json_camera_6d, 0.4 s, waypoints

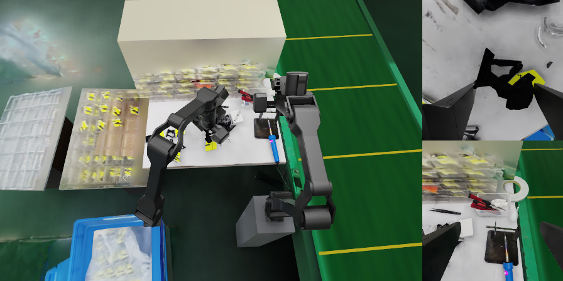R 227 -149 853, -4 -36 93, 100 -5 3, 86. L -15 -27 1040, -3 49 87, 72 61 -32, 60. Camera 955, 0 -46 -89
{"right": {"position": [0.227, -0.149, 0.853], "rotation": [-0.034, -0.931, -0.364, 0.999, -0.046, 0.025], "gripper": 0.086}, "left": {"position": [-0.015, -0.027, 1.040], "rotation": [0.691, -0.620, 0.371, 0.722, 0.612, -0.322], "gripper": 0.060}}

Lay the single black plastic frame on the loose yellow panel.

{"right": {"position": [0.227, -0.149, 0.853], "rotation": [-0.034, -0.930, -0.365, 0.999, -0.046, 0.025], "gripper": 0.086}, "left": {"position": [-0.011, 0.017, 1.038], "rotation": [0.689, -0.623, 0.371, 0.725, 0.608, -0.324], "gripper": 0.019}}
